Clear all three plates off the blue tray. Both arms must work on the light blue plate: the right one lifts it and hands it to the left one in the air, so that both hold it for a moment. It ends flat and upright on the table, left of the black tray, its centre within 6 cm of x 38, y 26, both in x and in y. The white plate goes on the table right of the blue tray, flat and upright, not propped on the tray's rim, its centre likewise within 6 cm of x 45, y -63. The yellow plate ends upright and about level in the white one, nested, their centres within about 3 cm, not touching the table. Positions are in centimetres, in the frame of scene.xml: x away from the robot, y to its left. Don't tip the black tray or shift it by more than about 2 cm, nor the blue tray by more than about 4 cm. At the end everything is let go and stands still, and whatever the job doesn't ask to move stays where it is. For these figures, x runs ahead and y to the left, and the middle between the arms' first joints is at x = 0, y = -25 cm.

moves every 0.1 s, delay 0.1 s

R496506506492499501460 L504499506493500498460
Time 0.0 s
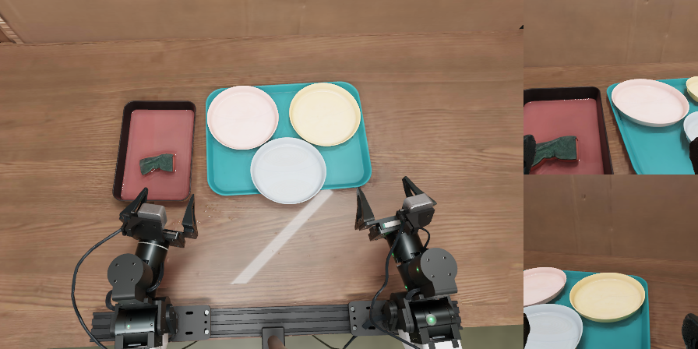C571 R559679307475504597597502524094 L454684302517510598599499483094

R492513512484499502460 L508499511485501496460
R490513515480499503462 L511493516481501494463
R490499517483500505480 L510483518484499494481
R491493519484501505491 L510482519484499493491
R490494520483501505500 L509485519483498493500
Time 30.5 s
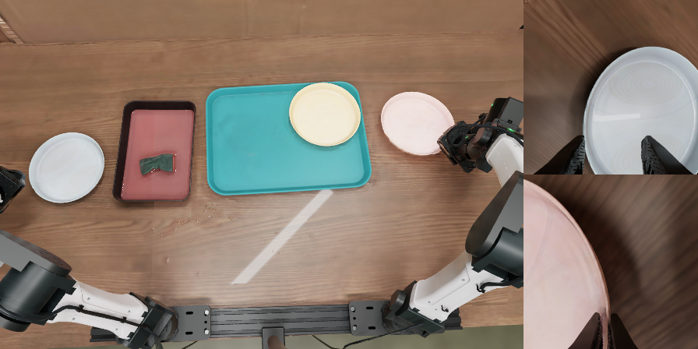C571 R612717344499591542566532432006 L364701315492582557569463562035

R501503510506494500495
R500504507504495500495
R499506504503495501495
R498507501502495501495
R498507500502496501495
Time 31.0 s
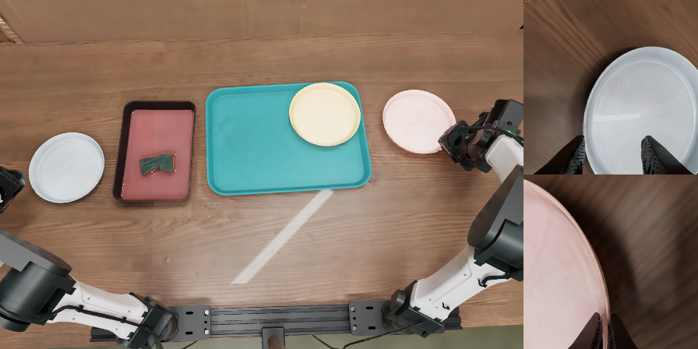C571 R614720346499589545568534435006 L364701315492582557569463562035

R497508500502496501495
R497508499502496502495
R496506498501496502495
R496503498501496501495
R496500500502496501495
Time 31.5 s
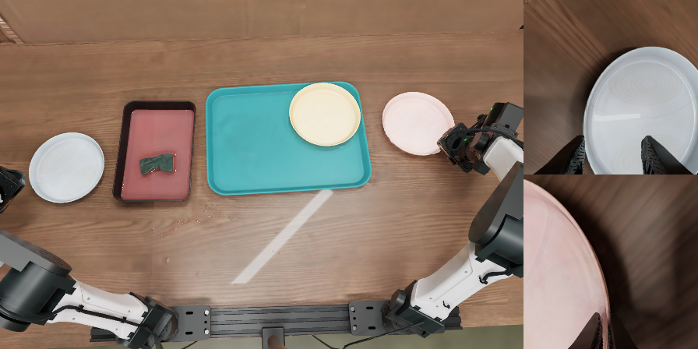C571 R615723346499589545568534435006 L364701315492582557569463562035

R496500500502496501495
R496500500502496501495
R496500499502496501495
R497499499501497501495
R498499499
R498499500
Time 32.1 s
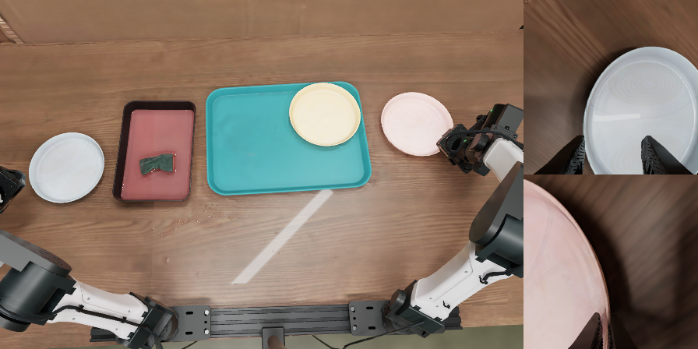C571 R614723347497588547569535437006 L364701315492582557569463562035

hold
hold
hold
R500499500500500500530
R500499500500500500530
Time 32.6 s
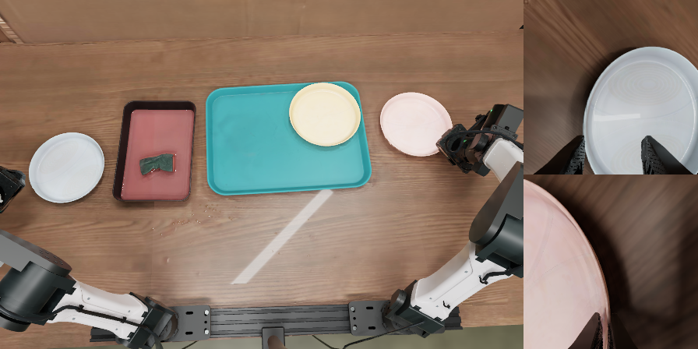C571 R614723347497588547570536438011 L364701315492582557569463562035

R500499500500500500519
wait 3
R501491500502500499500
R501483500503500498500
R501471500506500497500
R502460502508500495500
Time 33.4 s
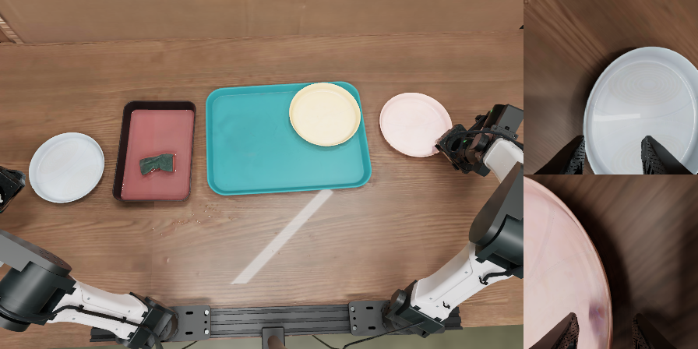C571 R613722346496588547570536438034 L364701315492582557569463562035

R487458502507503496500
R471462501505505499500
R459475499503507501500
R457485500502508501500
R462492499501510501500
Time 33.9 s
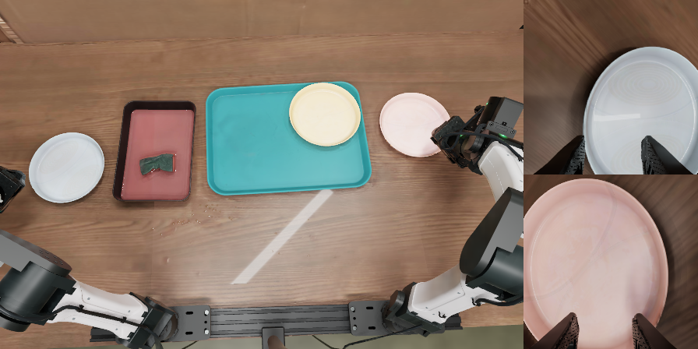C571 R603709346498585553570539440034 L364701315492582557569463562035

R465494500502511500500
R465493500503512500500
R466493500503512500500
R466493501503512500500
R466494501503513499500
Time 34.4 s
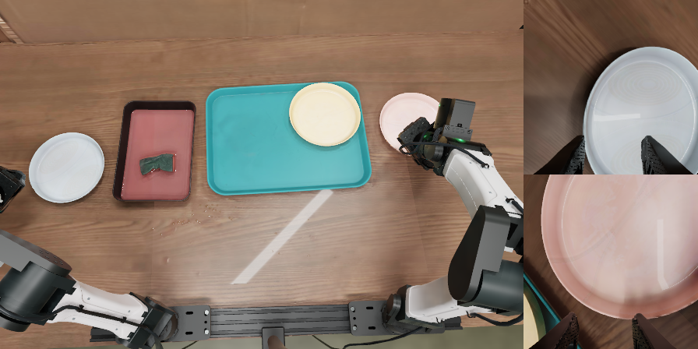C571 R585709345499585553565541436034 L364701315492582557569463562035

R467493501503513499500
R467493501504513499500
R469492502505513500500
R472493501505512500500
R482492502504511499500
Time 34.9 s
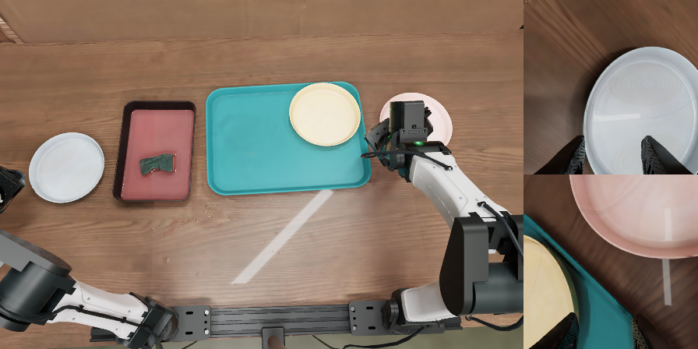C571 R568709345502585553561541432034 L364701315492582557569463562035

R486492502504511499500
R488492503504510499500
R488493503504508499500
R491493504504507499500
R493493504503507499500
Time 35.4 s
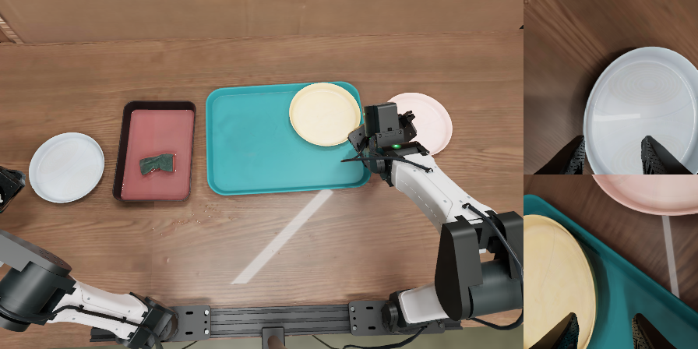C571 R560709344504584554556543429034 L364701315492582557569463562035

R494493505503506498500
R493493506503506498500
R493493507504505498500
R493493508504505499500
R495493509504505499500
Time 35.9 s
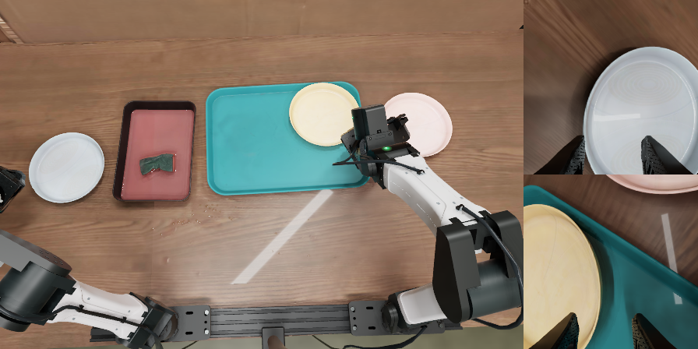C571 R556709343506584554554543427034 L364701315492582557569463562035

R498493509503504499500
R499493509503504498500
R500493509503503498500
R500493509503503498500
R500493509503503498500
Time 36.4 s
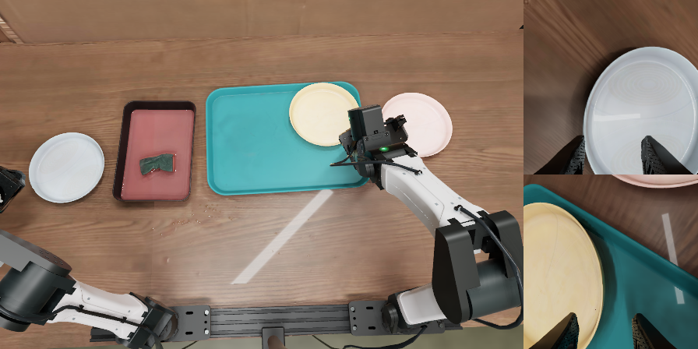C571 R555709343507584554552543427034 L364701315492582557569463562035

R500495507503502498500
R500497504
R501499503
R500499503
R499499502
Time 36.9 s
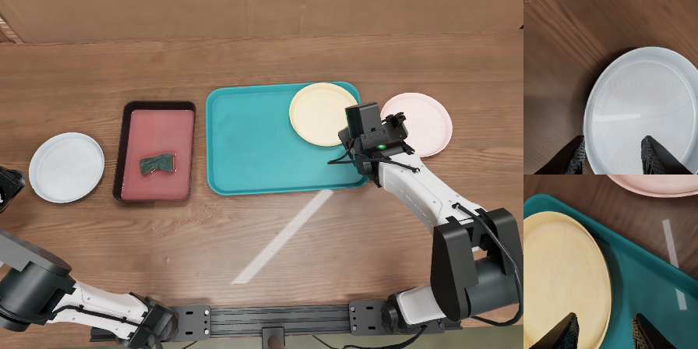C571 R555708345510582556552544426034 L364701315492582557569463562035

R499499502
hold
hold
hold
R497512504497500500500
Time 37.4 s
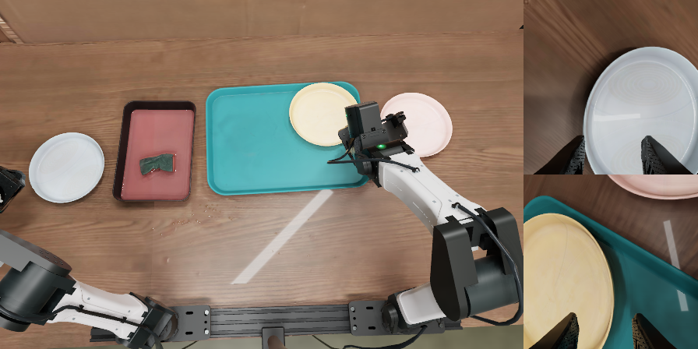C571 R555708345510582556551544427034 L364701315492582557569463562035

R494521508495500500500
R494522506494500500500
R495519505495500500500
R496515505496500501500
R496515504496500501500
